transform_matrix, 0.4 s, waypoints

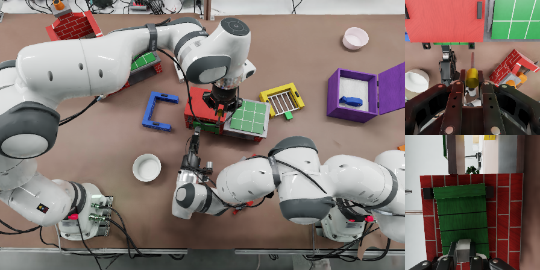R 283 54 91, 98 -17 0, 0 -3 -100, 19. L 286 -30 276, -18 3 -98, -20 -98 0, 19. Camera -68 31 1063, 32 0 -95, 1 -100 0
right matrix: -0.173 -0.004 0.985 0.283 -0.984 -0.030 -0.173 0.054 0.031 -1.000 0.002 0.091; gripper: 0.019
left matrix: 0.964 -0.200 -0.177 0.286 -0.197 -0.980 0.034 -0.030 -0.180 0.002 -0.984 0.276; gripper: 0.019

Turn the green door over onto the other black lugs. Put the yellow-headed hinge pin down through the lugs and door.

right matrix: -0.198 -0.009 0.980 0.277 -0.980 0.025 -0.198 0.058 -0.022 -1.000 -0.014 0.095; gripper: 0.000
left matrix: 0.964 -0.200 -0.173 0.291 -0.196 -0.980 0.038 -0.005 -0.177 -0.003 -0.984 0.281; gripper: 0.000
